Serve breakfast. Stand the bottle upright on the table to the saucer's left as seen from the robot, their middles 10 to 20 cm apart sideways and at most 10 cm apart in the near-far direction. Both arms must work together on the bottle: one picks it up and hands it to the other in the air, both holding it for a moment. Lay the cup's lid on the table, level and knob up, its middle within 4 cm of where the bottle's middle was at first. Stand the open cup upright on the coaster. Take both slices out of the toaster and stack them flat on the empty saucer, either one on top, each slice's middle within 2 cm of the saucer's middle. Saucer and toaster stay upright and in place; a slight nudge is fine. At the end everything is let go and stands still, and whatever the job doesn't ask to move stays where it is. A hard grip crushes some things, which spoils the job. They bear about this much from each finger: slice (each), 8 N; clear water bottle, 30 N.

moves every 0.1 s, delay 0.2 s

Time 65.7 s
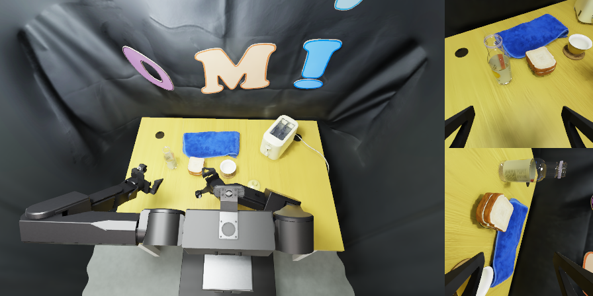C558 R474774382450543575476410536078e574767341 L414764376542557570586501448099e362677304

done
